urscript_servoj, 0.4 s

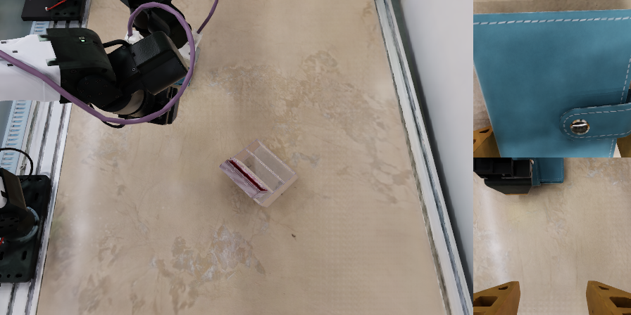R joints 23 81 60 -51 -24 -51, 249 -124 139, 10 47 -87, 98 -22 0, 45. L joints -47 111 69 -49 0 -37, 228 63 14, -1 2 -100, -19 -98 -1, 76. Camera 382 -537 753, 2 44 -90, 100 -3 1
servoj([0.4090, 1.4196, 1.0534, -0.8894, -0.4156, -0.8868]) # right
rq_move(132) # right
servoj([-0.8149, 1.9312, 1.2014, -0.8563, 0.0050, -0.6433]) # left
rq_move(46) # left

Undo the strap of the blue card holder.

rq_move(134) # right
servoj([-0.8191, 1.9410, 1.2148, -0.8474, 0.0047, -0.6339]) # left
rq_move(57) # left
